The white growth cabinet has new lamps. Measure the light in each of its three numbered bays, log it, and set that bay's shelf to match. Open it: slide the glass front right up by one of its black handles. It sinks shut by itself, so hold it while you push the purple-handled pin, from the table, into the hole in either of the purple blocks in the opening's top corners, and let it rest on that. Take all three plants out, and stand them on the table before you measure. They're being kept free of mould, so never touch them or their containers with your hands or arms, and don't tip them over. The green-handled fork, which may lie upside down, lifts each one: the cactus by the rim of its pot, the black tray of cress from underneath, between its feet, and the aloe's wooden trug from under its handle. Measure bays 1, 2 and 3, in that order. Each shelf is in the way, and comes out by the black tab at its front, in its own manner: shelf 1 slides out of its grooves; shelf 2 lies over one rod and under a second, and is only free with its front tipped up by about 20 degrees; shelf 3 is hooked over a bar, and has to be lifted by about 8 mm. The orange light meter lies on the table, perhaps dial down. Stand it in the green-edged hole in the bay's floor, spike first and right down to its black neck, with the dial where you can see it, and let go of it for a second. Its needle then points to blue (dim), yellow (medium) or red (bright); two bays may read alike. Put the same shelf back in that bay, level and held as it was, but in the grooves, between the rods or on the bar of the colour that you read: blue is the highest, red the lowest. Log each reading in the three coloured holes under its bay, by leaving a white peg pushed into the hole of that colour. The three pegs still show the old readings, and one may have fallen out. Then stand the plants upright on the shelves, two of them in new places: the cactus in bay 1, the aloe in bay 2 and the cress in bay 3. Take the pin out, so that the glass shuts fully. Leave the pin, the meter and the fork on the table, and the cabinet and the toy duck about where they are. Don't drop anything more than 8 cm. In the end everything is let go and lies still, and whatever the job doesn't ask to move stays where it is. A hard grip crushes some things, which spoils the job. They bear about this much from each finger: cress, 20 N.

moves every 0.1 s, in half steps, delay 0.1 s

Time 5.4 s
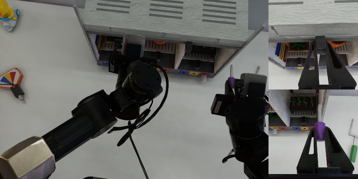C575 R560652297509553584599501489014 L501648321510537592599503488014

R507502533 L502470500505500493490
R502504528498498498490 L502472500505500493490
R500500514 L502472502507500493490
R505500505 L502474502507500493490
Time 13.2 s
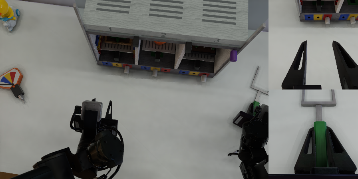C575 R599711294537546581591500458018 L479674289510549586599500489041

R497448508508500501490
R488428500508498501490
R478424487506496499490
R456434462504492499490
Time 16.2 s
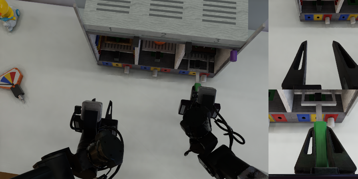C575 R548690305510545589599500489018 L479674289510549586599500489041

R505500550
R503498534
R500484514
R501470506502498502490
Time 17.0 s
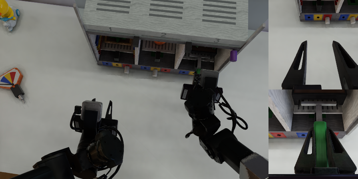C575 R549687313510545589599500489018 L479674289510549586599500489041

R500490502
R500492502
R500492502
R498492502
R500492502
R500494500
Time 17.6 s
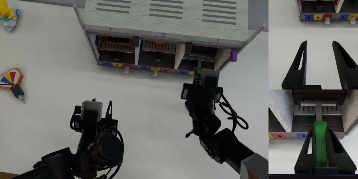C575 R549686314510545589599500489018 L479674289510549586599500489041

hold
hold
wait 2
R494502487
R490502473498498498490
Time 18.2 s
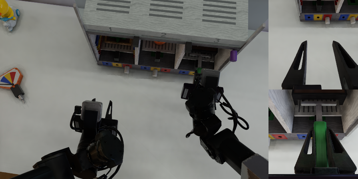C575 R549686313510545589599501489018 L479674289510549586599500489041

R487500449
R486500433
R485498409
R486502393
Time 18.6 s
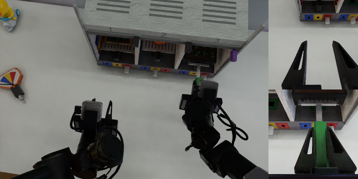C575 R547685304510545589599500489018 L479674289510549586599500489041

R486502393
R489502399
R497504422498500498490
R505508439498502498490
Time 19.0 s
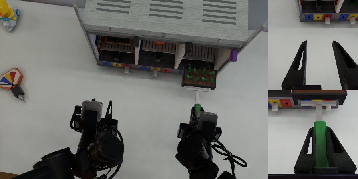C575 R545685284510545589599500489018 L479674289510549586599500489041

R525516464497510496490
R538522480497516496490
R559536489497524496490
R575546491497530496490
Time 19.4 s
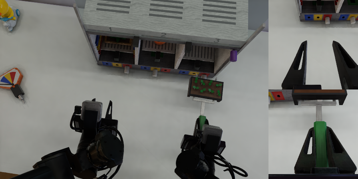C575 R550687278517545588598501481018 L479674289510549586599500489041

R591554499497536496490
R598558506497540496490
R587550512497534496490
R569542514497526496490
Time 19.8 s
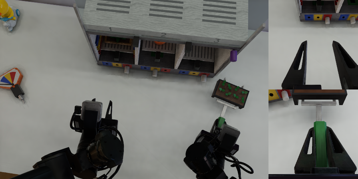C575 R567696279537545581591500458018 L479674289510549586599500489041

R544536512498518498490
R529536508495512497490
R517542504495506497490
R510548501
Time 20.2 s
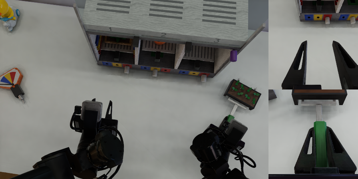C575 R575702281546545576586500449018 L479674289510549586599500489041

R506542497
R504530497498502498490
R502518498
R502516498
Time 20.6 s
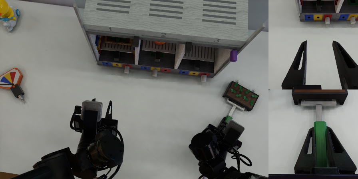C575 R575708282547546576585500448018 L479674289510549586599500489041

R502512498
R504510497
R502506498
R501506496
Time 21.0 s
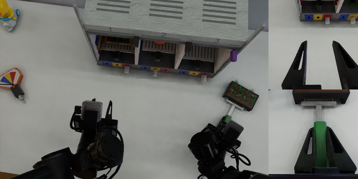C575 R575709282547545576585500448018 L479674289510549586599500489041

R503506495
R503506495
R502506498
R502504498
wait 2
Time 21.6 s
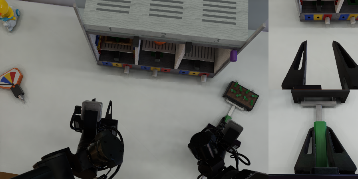C575 R575710282547545576585500447018 L479674289510549586599500489041

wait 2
R490498487502498502490
R480496473502496502490
R466494464
R462492461502496502490
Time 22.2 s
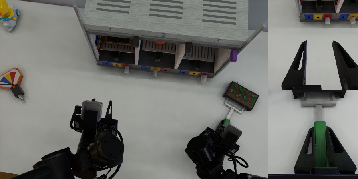C575 R573710278547545576585500447018 L479674289510549586599500489041

R462494461
R464496461
R468498460
R468500462
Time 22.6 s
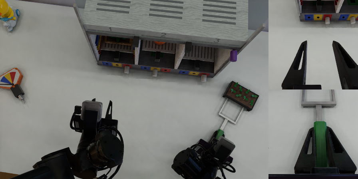C575 R568710270546545576585502448018 L479674289510549586599500489041

R470500464
R472500464
R467498479497494496490
R457496494497490496490
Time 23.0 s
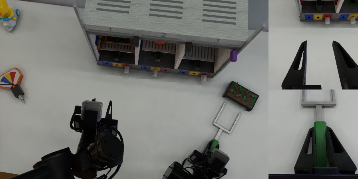C575 R563710262546545577586502448018 L479674289510549586599500489041

R426492519500484502490
R400490535500476502490
R378488548501472504490
R370486551501470504490
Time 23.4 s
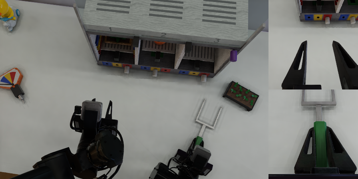C575 R548708266536545581592499460018 L479674289510549586599500489041

R368484552501470504490
R370484551503470504490
R387490543503474504490
R406498536500478502490
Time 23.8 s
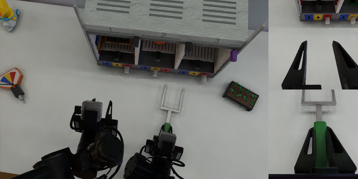C575 R524706276518545587598499480018 L479674289510549586599500489041

R442518521498484500490
R468532513500492500490
R488530504
R494520501
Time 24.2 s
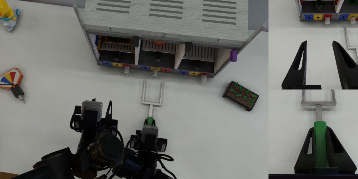C575 R513709280510546588599499489018 L479674289510549586599500489041

R498506500500498502525
R500504502500500502525
R502502502500500500520
hold
